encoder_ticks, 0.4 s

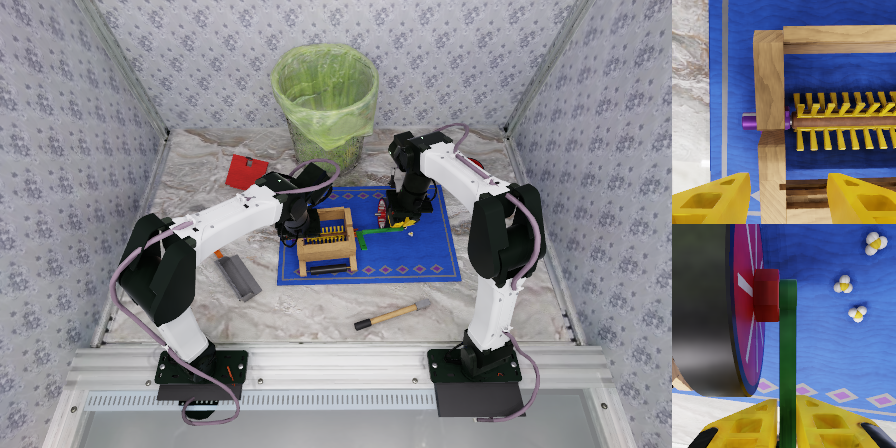R joints 19 114 93 -74 -9 15, 325 -160 102, -14 11 -98, 6 -99 -12, 8. L joints -40 101 77 -53 -9 -44, 303 88 103, 26 -1 -97, 10 -99 4, 38. Camera -112 -2 853, 50 0 -87, 0 -100 -1
2269,3342,3103,1203,1945,2223,8,1596,3202,2919,1448,1951,1543,38

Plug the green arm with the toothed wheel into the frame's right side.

2295,3367,3104,1188,1964,2249,0,1598,3204,2918,1431,1936,1542,38
